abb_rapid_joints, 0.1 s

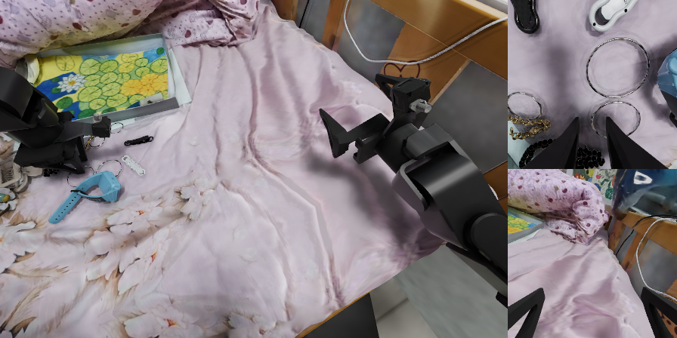R joints -6 39 36 -131 -9 -18 29, 492 -131 140, 91 42 -5, 41 -85 33, 99. L joints 86 -70 -111 98 63 -43 -59, 444 376 11, -4 1 -100, -98 -21 4, 27. Torso joints 220. Base. Camera 218 27 401, 48 0 -87, 0 -100 0
T_ROB_R: MoveAbsJ [-6.2,38.9,35.6,-130.9,-9.2,-17.7,29.4], vmax, fine, tool0;
T_ROB_R: g_MoveTo 99.3;
T_ROB_L: MoveAbsJ [86.2,-69.8,-111.5,98.4,62.6,-43.4,-58.6], vmax, fine, tool0;
T_ROB_L: g_MoveTo 27.4;
Set_torso [220.0];
Set_base [0.0,0.0,0.0];

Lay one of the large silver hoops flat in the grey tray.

T_ROB_L: MoveAbsJ [85.6,-69.6,-111.4,98.1,62.0,-43.2,-57.6], vmax, fine, tool0;
T_ROB_L: g_MoveTo 9.1;
